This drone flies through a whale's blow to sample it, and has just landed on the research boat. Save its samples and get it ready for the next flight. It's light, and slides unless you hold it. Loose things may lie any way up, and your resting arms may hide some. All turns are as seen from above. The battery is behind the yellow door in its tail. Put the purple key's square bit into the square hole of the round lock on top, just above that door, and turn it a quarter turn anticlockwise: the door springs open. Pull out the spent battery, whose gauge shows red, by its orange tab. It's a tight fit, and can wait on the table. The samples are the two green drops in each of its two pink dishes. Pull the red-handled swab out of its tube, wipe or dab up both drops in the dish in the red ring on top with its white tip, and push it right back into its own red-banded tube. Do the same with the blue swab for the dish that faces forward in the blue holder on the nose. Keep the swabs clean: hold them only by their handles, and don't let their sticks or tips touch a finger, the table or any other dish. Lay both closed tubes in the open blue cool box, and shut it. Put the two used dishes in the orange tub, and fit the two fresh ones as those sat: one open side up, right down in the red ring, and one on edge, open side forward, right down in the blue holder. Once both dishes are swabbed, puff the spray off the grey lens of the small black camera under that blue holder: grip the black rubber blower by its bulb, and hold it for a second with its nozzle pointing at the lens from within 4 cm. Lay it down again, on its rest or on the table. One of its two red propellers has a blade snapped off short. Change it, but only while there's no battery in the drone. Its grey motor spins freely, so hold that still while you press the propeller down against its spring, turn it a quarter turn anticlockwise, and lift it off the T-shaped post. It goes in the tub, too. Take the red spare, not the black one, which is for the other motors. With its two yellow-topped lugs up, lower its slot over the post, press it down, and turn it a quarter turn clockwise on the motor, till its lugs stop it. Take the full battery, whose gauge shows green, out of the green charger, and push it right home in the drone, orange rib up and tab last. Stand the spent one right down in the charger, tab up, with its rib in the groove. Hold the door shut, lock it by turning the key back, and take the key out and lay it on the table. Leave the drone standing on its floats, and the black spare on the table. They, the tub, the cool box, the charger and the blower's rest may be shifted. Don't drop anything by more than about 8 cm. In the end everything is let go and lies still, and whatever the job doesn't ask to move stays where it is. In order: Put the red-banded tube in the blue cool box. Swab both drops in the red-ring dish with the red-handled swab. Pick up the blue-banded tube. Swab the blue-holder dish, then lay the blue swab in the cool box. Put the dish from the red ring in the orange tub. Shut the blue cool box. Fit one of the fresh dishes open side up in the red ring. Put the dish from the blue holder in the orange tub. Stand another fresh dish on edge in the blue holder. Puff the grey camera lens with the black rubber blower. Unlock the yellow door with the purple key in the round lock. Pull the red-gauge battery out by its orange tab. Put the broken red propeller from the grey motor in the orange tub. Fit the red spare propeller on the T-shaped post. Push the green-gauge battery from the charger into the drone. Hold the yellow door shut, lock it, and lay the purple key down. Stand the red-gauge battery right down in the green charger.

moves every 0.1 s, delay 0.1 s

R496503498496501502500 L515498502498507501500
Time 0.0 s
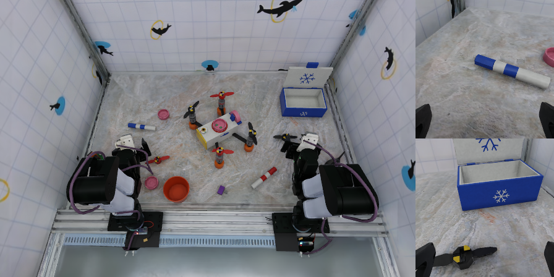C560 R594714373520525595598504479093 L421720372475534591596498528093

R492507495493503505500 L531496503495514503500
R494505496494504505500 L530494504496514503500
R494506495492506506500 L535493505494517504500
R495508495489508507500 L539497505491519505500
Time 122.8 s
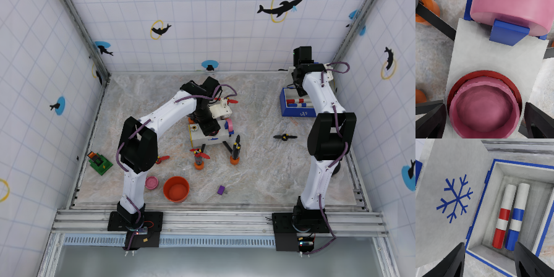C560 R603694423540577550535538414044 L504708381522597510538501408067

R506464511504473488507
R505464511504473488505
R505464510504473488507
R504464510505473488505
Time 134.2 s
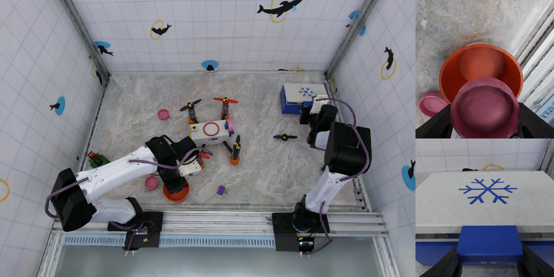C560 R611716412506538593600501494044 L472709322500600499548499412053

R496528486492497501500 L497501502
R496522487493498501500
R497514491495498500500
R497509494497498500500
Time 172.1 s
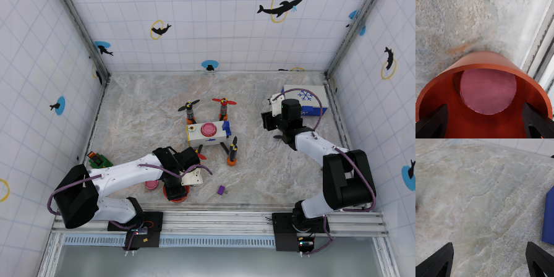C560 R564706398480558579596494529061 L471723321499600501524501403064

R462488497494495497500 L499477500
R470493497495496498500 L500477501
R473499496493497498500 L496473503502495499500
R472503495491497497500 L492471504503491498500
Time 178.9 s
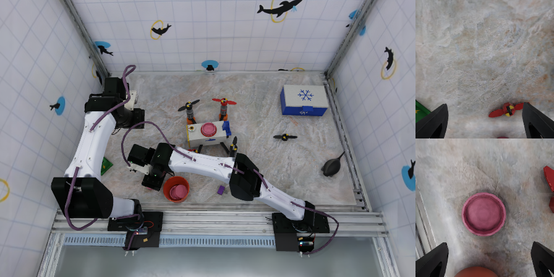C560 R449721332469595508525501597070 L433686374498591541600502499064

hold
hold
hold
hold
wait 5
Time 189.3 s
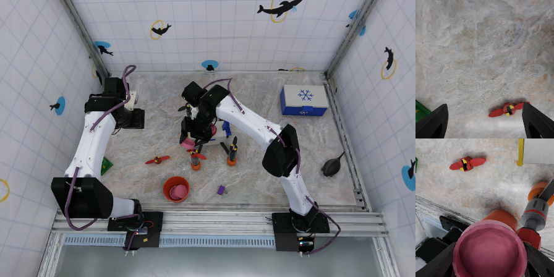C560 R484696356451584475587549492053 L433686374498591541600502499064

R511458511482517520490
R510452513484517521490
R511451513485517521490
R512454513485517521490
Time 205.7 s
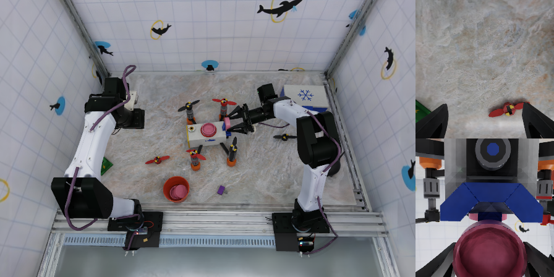C560 R518702382406532490512503401054 L433686374498591541600502498063

R501523500498500498490
R501523500497500498490
R502521499497500498490
R502518499498500498490
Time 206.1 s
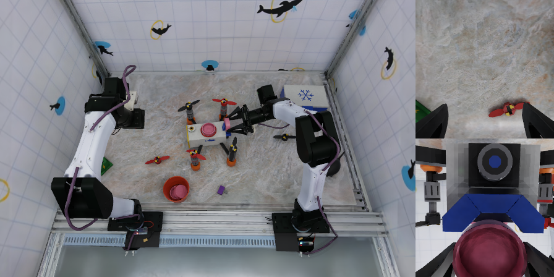C560 R518704382406532490512502401054 L433686374498591541600502498063

R501515499
R501515498
R501515498
R502514499
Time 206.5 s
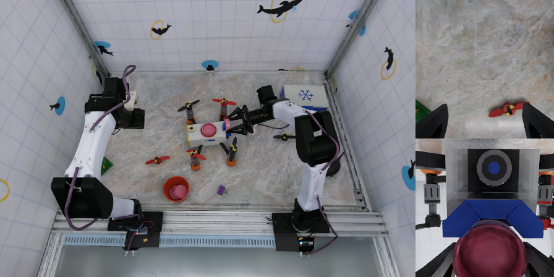C560 R518705382406532489512502401054 L433686374498591541600502498063

R501509500
R501507500
R501506500
R501506501
R501506501
R501506500
R501506500
R501506501
R501506501
R501506501
R501506501
R501505500
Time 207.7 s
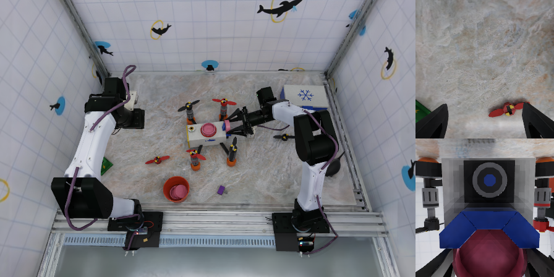C560 R519706381406531489512501401054 L433686374498591541600502498063

R501505500
R501505500
R501505500
R501505500
R501505501
R501503500500501498515 L513501495499507501500
R501502500500501499515 L526502489498515503500
R501502500500501499513 L536503483496522504500
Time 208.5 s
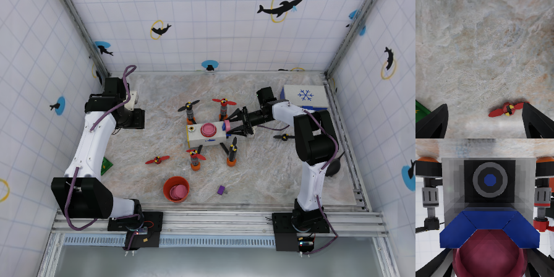C560 R518706382405530489513504401067 L436686374500591541600503494063

R502503498498501498500 L539504478495525505500
R510497499497501498500 L537505476495525506500
R518491500497501497500 L536506475495525506500
R524486500496501497500 L535507475494525506500
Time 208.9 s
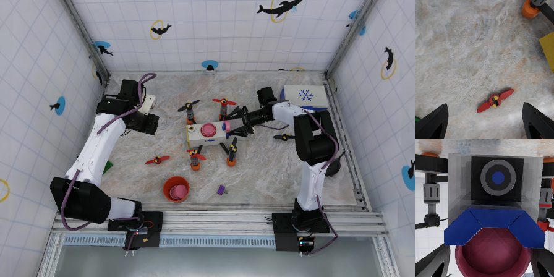C560 R519706382405530489513505401067 L450686369506592538595506468063

R528479503497501498500 L533507475494525507500
R530470501502500495500 L533507475494525507500
R531464499507499490500 L532506475495525507500
R534469491509498485500 L532506476495525507500
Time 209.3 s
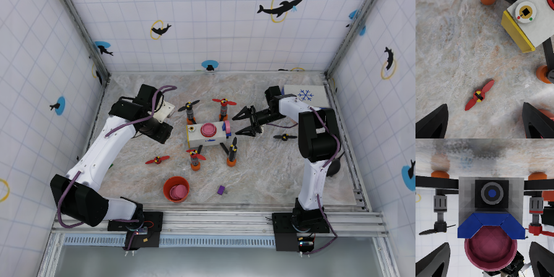C560 R529708383409541491512504401067 L462687362511594532583509444063

R537470486511498483500 L532506477495525508500
R540470481513497482500 L533507478495525508500
R541470479515496481500 L533508480495525508500
R542476475514496481500 L533507480496525508500
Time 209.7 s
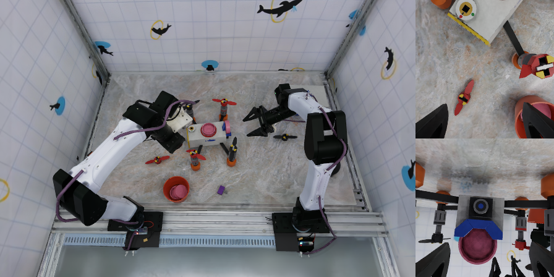C560 R540708381418557493516510402067 L472689355514596526567510426063

R542483472512496480500 L534507480496525508500
R529484478508497487500 L522505487497518507500
R529483480508497486500 L521505486497517507500
R532484480510497485500 L523505483497519508500
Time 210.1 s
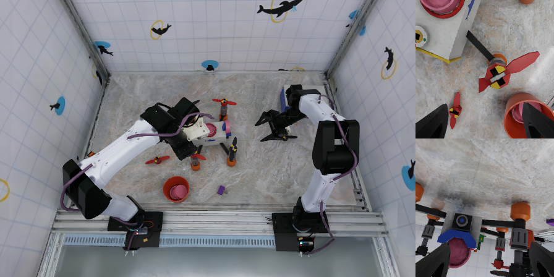C560 R552709374432573496524517404067 L483690349515597521547511413063

R525481482508498489500 L520504485497516506500
R528480482510498487505 L522505483496518507500
R531482481511498485505 L522505481496519508500
R525483483509499489500 L519504484497516507500
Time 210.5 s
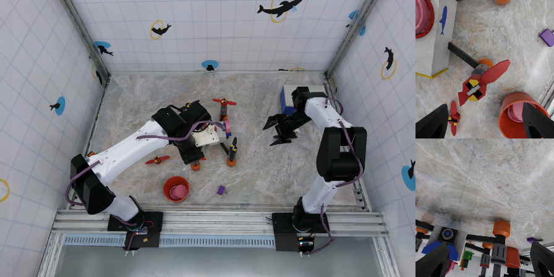C560 R562711368447585498532519407071 L492691344514598516529512405063

R529483485510499487500 L520507481497518507500
R533485484511498485500 L520508479496519508500
R525485486510499488500 L517507484497516507500
R529484487512498486500 L519512482497518508500
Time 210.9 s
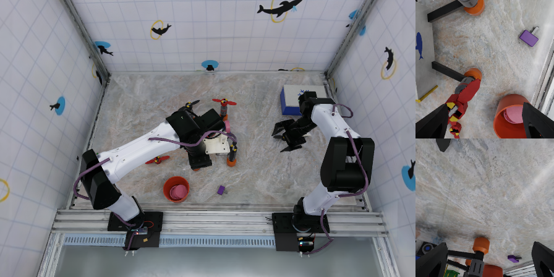C560 R571712362460592501538518409071 L500692338513598512511511401063

R532485488514497484500 L519516480496520508500
R527485492512499488500 L516514483497516507500
R529485493513498486500 L516521482497517507500
R531486494515498485500 L517526483497518507500
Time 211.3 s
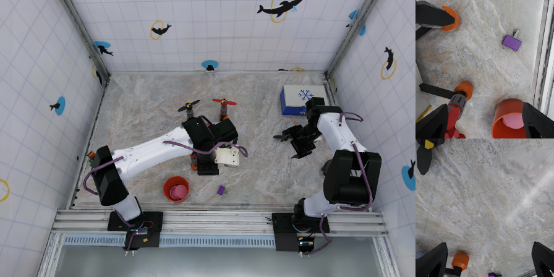C560 R578713357472596505544518412071 L504695333510599509496510401063

R527487494513498487500 L516525485497517506500
R528485495514498486506 L516534485497518506500
R530485497515497485506 L515539486497519505500
R528486496515498485500 L513540486496518506500
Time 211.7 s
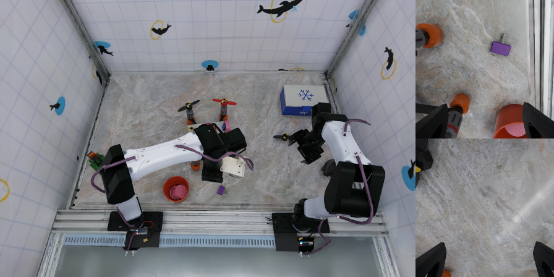C560 R587714353485598510551516415075 L509702329507600507480508402063

R531485496515498484500 L513546488496519507500
R533485497516497483500 L513548491495520507500
R530486499515498485500 L510544492495518506500
R533486497516497482500 L506532493496513505500
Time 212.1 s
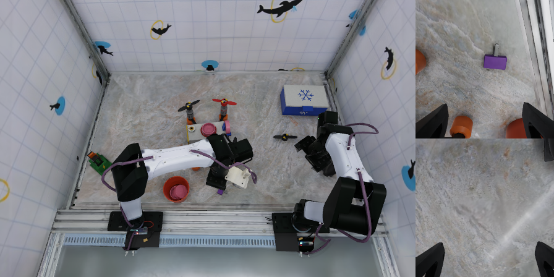C560 R597716346501599516557512419077 L513715327501600504461504408063

R537485497518497479500 L503519493497508503500
R541485495519496477500 L501511493497505502500
R540483498519496477500 L499511493496504503500
R532481504517496481500 L497511493496503503500
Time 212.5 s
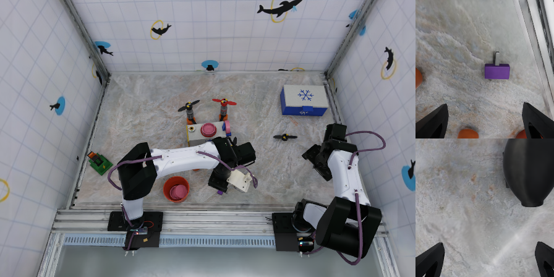C560 R607718340518595524562508422077 L514717327502600504457505410063

R528481508516496482500 L497511492496503503500
R525481510516497483500 L497510493497502503500
R524482509516498484500 L498508495497502503500
R522480510516498485500 L499504497
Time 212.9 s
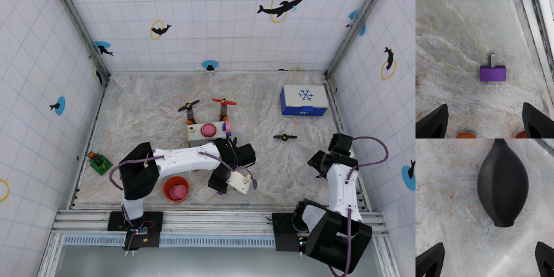C560 R613720337530591530567503426077 L514719326500600502455502411063

R519479513516498486500 L499501498
R517479515515498486500 L499498499
R516480515516499486500 L499498500
R517480515516499487500 L499498500
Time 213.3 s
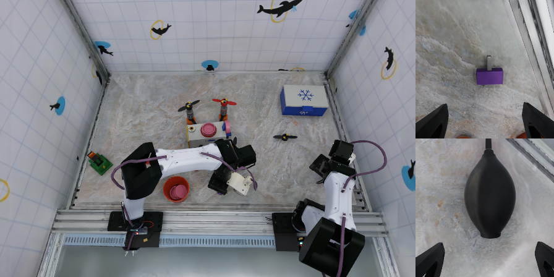C560 R616722337536587534570499428077 L514720325499600501454500411063

R517479515517500487500 L499498500
R515476516516500489500 L499498500
R512474516515501491500 L499498500
R510473516514501493500 L499498500
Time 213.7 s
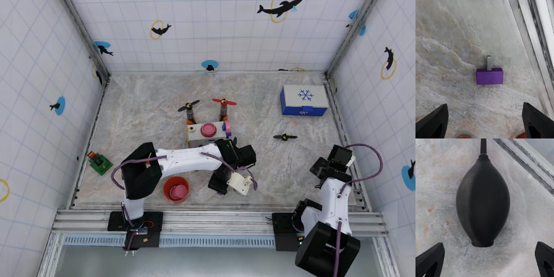C560 R618723336542583537571496430077 L514720325499600501454500411063

R509474515513502494500 L499498500
R508475514513502495500 L499498500
R507476513513502496500
R506479512511502497500
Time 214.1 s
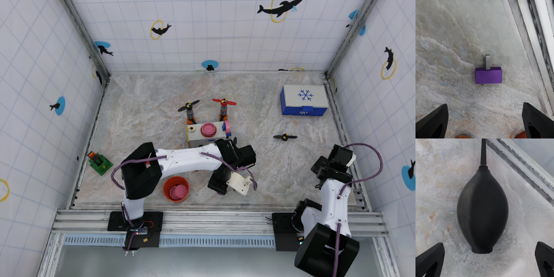C560 R620721338544580540571496430077 L514720325499600500454500411063

R504485509508502499500 L501498501
R502490507505501500500 L501498501
R501492505504501500500 L501498501
R500493504503500500500 L501498501
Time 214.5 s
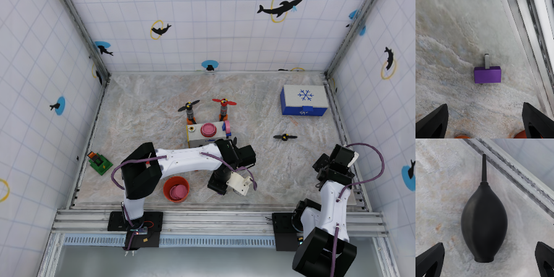C560 R621719339547576544570498429077 L513720325498600500454499411063

R500493504 L501498501
R500495503 L501498501
R499497502 L501498501
hold
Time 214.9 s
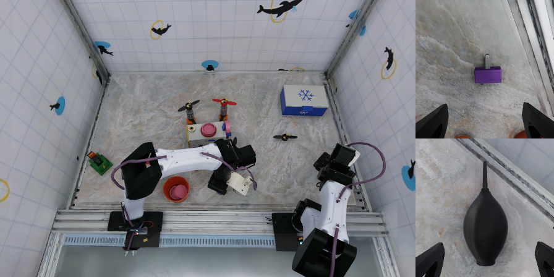C560 R621717340548575546570499429077 L513720325499600500454500411063

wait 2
R501504504501500500500 L503509500501499498500
R504507508503500500500 L505519500502499497500
R505512508 L504528499502499497500
R505518506 L502534498501498498500
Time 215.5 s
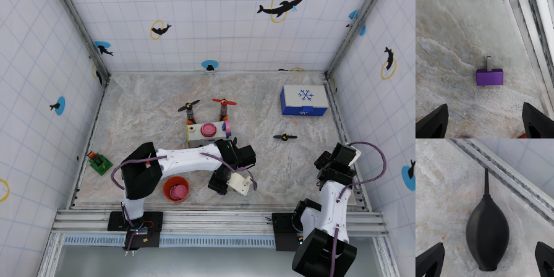C560 R623715343549572549570501428077 L514722325500600501454500411063

R503524503 L502534499501498498500
R501526501498499500500 L503534500501498498500
R500521500 L503528499
R500520499 L500526499500498501500
